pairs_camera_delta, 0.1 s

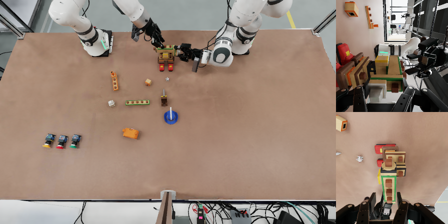R -32 -411 916, 53 30 80, 1 -94 35, 47. L 45 -391 972, -97 -23 11, -3 -32 -95, 64. Camera 928, -2 -33 -94

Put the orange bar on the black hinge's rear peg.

R: position x=-43 y=+5 z=-14 rotation rx=-4.1 ry=-6.1 rz=-8.2 grip=+6 | L: position x=+0 y=+0 z=+0 grip=-40
